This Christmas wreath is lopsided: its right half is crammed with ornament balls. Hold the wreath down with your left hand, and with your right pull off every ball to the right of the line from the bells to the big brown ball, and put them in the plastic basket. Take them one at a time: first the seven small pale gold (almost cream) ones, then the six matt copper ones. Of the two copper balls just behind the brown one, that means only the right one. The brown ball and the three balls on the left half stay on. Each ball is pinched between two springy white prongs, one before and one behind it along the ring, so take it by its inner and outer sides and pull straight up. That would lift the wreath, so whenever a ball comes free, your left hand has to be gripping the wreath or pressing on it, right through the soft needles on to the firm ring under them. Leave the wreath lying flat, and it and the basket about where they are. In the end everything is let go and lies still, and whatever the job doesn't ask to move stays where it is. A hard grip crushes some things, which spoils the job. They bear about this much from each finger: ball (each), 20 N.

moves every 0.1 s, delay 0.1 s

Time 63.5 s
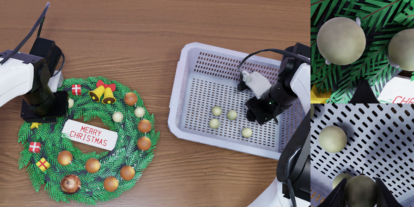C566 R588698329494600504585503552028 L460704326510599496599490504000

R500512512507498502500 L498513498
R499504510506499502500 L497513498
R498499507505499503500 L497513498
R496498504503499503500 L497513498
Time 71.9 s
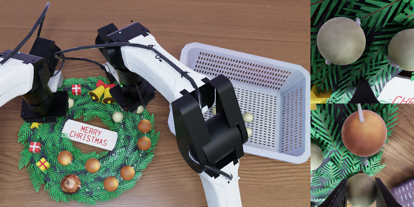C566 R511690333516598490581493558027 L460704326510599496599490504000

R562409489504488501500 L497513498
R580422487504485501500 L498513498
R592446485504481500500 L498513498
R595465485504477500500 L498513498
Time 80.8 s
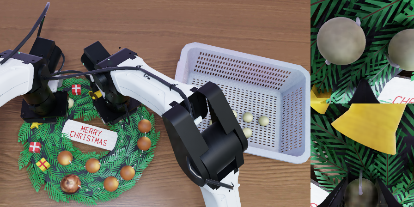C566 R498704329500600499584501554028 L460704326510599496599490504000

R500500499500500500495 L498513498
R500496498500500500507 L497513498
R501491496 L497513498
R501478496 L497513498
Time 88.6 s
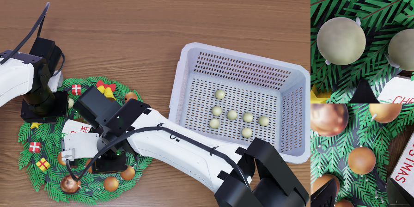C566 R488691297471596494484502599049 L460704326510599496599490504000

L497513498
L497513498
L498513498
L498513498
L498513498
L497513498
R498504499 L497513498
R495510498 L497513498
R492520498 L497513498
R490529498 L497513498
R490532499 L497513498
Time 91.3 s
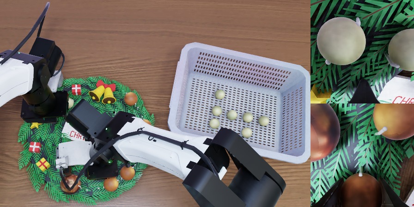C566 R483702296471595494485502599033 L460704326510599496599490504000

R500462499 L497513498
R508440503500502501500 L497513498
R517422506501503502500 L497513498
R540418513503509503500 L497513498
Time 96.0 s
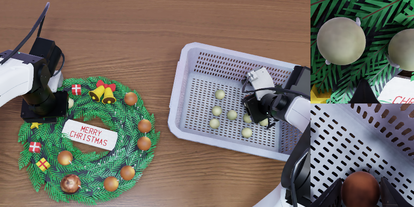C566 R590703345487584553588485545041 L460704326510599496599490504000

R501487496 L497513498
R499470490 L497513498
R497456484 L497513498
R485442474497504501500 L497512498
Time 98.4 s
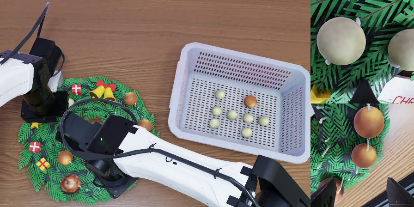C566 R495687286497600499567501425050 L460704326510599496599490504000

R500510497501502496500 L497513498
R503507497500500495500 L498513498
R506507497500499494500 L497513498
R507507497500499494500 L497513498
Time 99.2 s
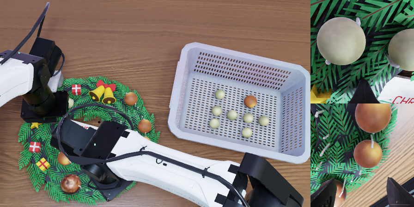C566 R493690286497600499565501424050 L460704326510599496599490504000

R505500500 L497513498
R503500501 L497513498
L497513498
L497513498
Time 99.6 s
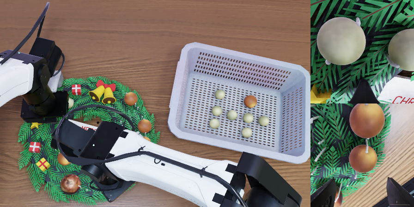C566 R494690285501600499565499424050 L460704326510599496599490504000

L497513498
L498513498
R500505501 L498513498
R502511502 L497513498
R503523502 L497513498
R503531502 L497513498
R500531503 L497513498
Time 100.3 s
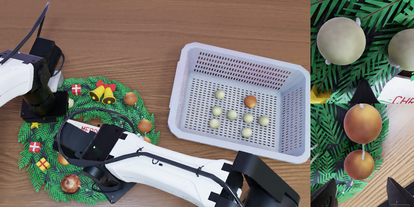C566 R496696284503600498566496425050 L460704326510599496599490504000

R496526505502501503500 L497513498
R496517504502501503495 L497513498
R496512504502501503495 L498513498
R496505504501501503494 L498513498
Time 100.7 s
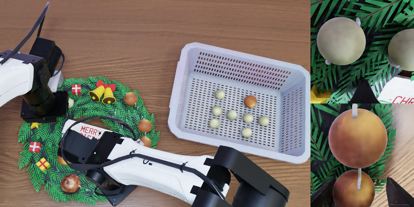C566 R496702285503600498566497425047 L460704326510599496599490504000

R497503503501501502494 L497513498
R498502502500501502494 L497513498
R499502502500501501494 L497513498
R499502501500501501494 L497513498
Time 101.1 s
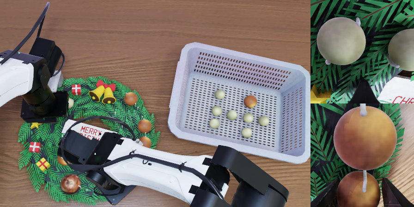C566 R496703285501600499566499425039 L460704326510599496599490504000

R500502501500501501494 L497513498
R501502500499501500494 L497513498
R501502500499501500494 L498513498
R501502500499501500495 L497513498
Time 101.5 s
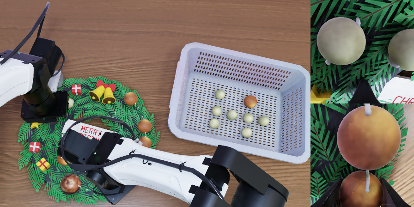C566 R495703286501600500566499425035 L460704326510599496599490504000

R501502500500501500507 L497513498
R500497498 L497513498
R498492497 L498513498
R499478498 L497513498
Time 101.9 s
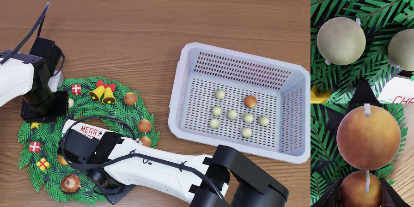C566 R495703286500600499565499424035 L460704326510599496599490504000

R499464498 L497513498
R505442501500499500500 L497513498
R510424504501497501500 L497513498
R530415511501494501500 L497513498
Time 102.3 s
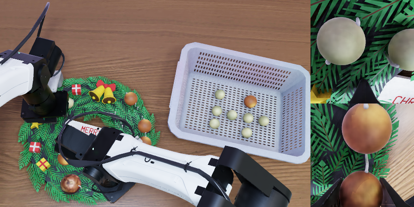C566 R495695286501600498565498424035 L460704326511599496599490504000

R548417515501490499500 L497513498
R567432518499485497500 L497513498
R576444519499480497500 L497513498
R582459521499475497500 L497513498
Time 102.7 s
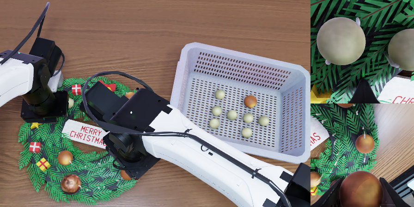C566 R508673295499600499567501426035 L460704326511599496599490504000

R581468522500471499500 L497513498
R579476525501468500500 L498513498
R577481528503466501500 L498513498
R575486531504465501500 L497513498
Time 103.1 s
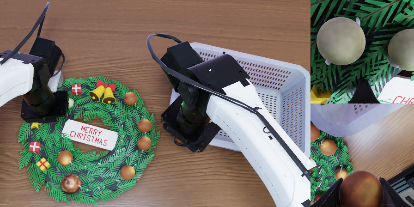C566 R536667304500600495577497436035 L460704326511599496599490504000

R574491534505464501500 L497513498
R570507535504465500500 L497513498
R566523536504467500500 L497513498
R550542532505471500500 L497513498
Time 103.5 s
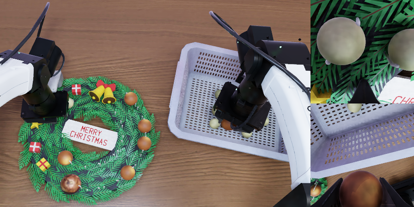C566 R562669314498600494589499455035 L460704326511599496599490504000

R536556529507474500500 L497513498
R518560521507480499500 L497513498
R509558521508485499500 L497513498
R504545522510490498500 L497513498
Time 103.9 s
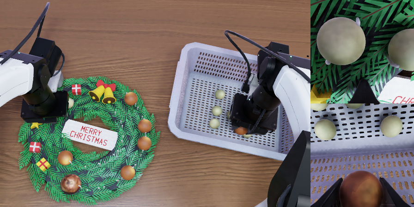C566 R573692316497599490597500474035 L460704326511599496599490504000

R503536523511494498500 L497513498
R503522522510496498500 L497513498
R502514520509497498500 L497513498
R502505517507497499500 L497513498
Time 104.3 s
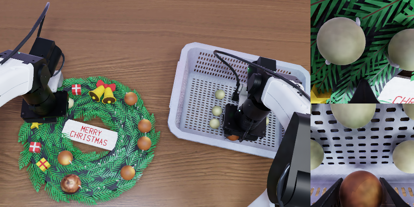C566 R574702318498600493597501477035 L460704326511599496599490504000

R501500513506498499500 L497513498
R500497511504498499500 L497513498
R500497508504498500500 L498513498
R499496507503498500500 L497513498
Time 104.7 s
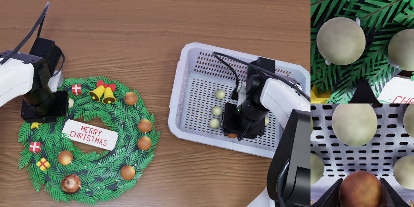C566 R574704320498600496598501478035 L460704326511599496599490504000

R499496507503498500500 L497513498
R499496506 L497513498
R499496506 L497513498
R499497505 L497513498
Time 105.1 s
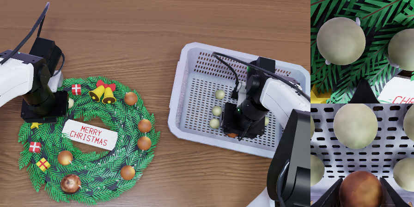C566 R574704320499600497598501479035 L460704326511599496599490504000

R499497505 L497513498
R500497504 L497513498
R500497503 L497513498
R501497503 L497513498
R501497503 L497513498
R501497503 L498513498
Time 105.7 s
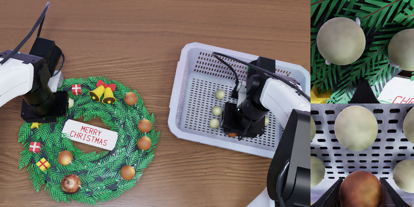C566 R574703321499600498598501479035 L460704326511599496599490504000

R500498502 L498513498
L497513498
L497513498
L497513498
R500498500500501500514 L497513498
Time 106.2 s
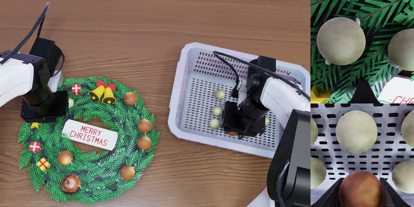C566 R574703321499600498598501479035 L460704326511599496599490504000

R500497500500500500508 L497513498
R500492500 L497513498
R500487499 L497513498
R499469498 L497513498
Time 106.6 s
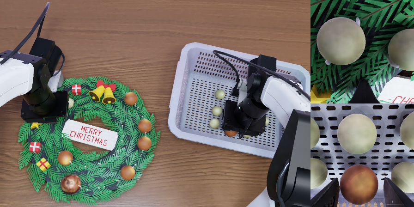C566 R575702322499600499598501479044 L460704326511599496599490504000

R499454497 L497513498
R491435492499504500500 L497513498
R484425485498508500500 L497513498
R462432472495513501507 L497513498
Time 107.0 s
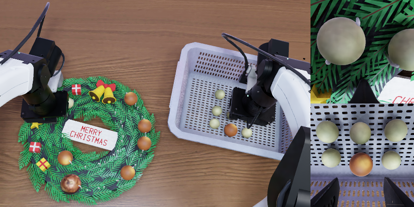C566 R575686325500600505598501478044 L460704326511599496599490504000

R444443462493518501507 L497513498
R428467453492524502505 L497513498
R423482450492530501500 L497513498
R424499452494534500500 L497513498
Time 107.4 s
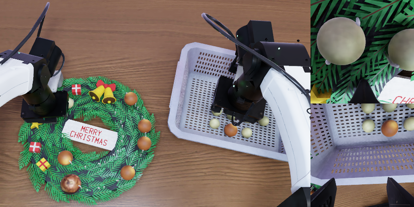C566 R555666318499600507595503469050 L460704326511599496599490504000

R426511454495537499500 L497513498
R431527457495537497500 L498513498
R434535463497537496500 L497513498
R441545471499532496500 L497513498
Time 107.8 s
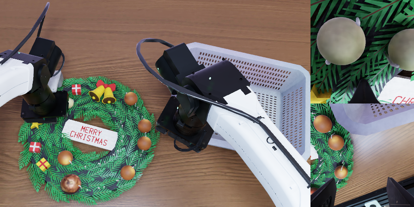C566 R525668301499600503585503447050 L460704326511599496599490504000

R446554478500528496500 L497513498
R458556486500522496500 L498513498
R466552491502516497500 L497513498
R479539497503512497500 L497513498
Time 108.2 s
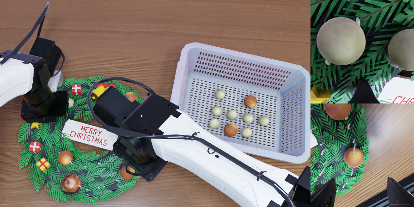C566 R508683293502600501574499433050 L460704326511599496599490504000

R487530499502508497500 L497513498
R496521501502506497500 L497513498
R503516500501504496500 L497513498
R507514498500503495500 L497513498
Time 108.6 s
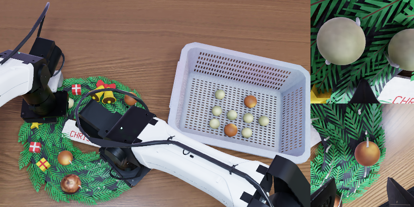C566 R503687293499600503570503429050 L460704326511599496599490504000

R508512497499502494500 L497513498
R509512497499501494500 L497513498
R509512496499501493500 L497513498
R509511497499501494500 L497513498
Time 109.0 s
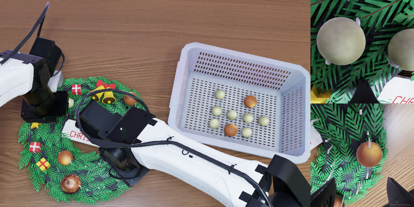C566 R503688293500600503569503428050 L460704326511599496599490504000

R506507498499501496500 L497513498
R504503499 L497513498
L497513498
L497513498
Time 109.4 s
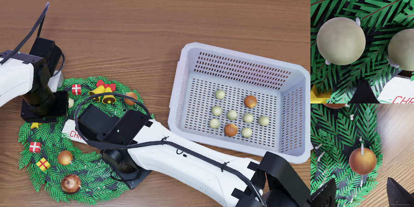C566 R505690292504600503569500428050 L460704326511599496599490504000

L497513498
L498513498
R501506500 L497513498
R501513500 L497513498
R501523501 L497513498
R499529503 L497513498
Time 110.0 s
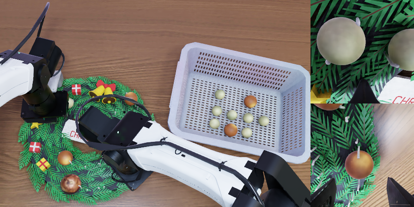C566 R506694291506600502569497428050 L460704326511599496599490504000

R497528505 L497513498
R494523507502499503500 L497513498
R495516505502499502495 L497513498
R495509505502499503495 L497513498
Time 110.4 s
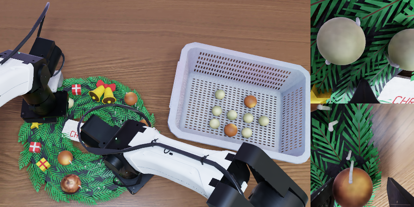C566 R507702291506600501569496428049 L460704326511599496599490504000

R495504505502499503494 L497513498
R497501504501499502494 L498513498
R497500504501499502494 L497513498
R498500503501499501494 L497513498
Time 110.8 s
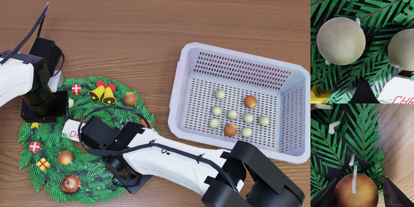C566 R506703292505600502569498427042 L460704326511599496599490504000

R498500502500499501494 L497513498
R499500502500499500494 L497513498
R500500501500499500494 L497513498
R501500500499500500494 L497513498
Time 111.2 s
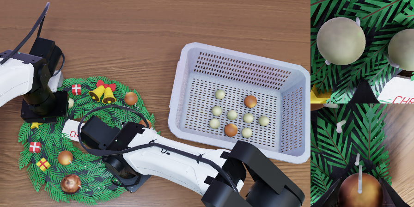C566 R505703292504600503570500428034 L460704326511599496599490504000

R501500500499500500494 L497513498
R501500500499500500495 L497513498
R501499500499500500495 L497513498
R500495498500500500507 L497513498
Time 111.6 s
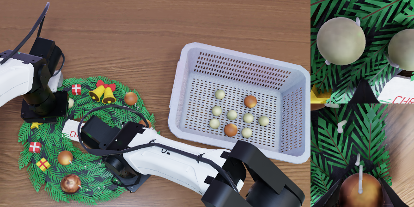C566 R505703292504600503570500428033 L460704326511599496599490504000

R498491497 L497513498
R499478497 L497513498
R499465497 L497513498
R503445500501499500500 L498513498
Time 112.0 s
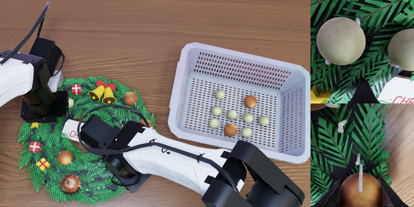C566 R505702292505600502570498428033 L460704326511599496599490504000

R507429503503497501500 L498513498
R520420513507489502500 L497513498
R535421520510482500500 L497512498
R553436529513472499500 L497513498
